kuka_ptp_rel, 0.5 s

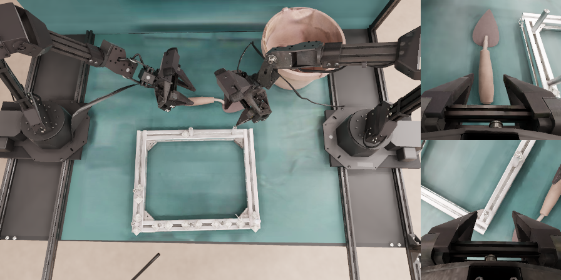R joints -16 1 27 -145 -50 115, 22 -72 134, -34 39 -85, 85 51 -10, 55. L joints 28 11 45 62 -33 -44, 115 51 58, -10 -82 -56, -99 3 14, 45. Camera -302 -6 895, 31 -1 -95, 2 -100 1

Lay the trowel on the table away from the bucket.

R: PTP_REL {A1 -2.04, A2 8.17, A3 -7.31, A4 -5.05, A5 7.13, A6 18.17}
R: GRIP(56.3)
L: PTP_REL {A1 18.05, A2 -18.32, A3 8.79, A4 29.03, A5 -9.44, A6 -19.76}
L: GRIP(45.5)
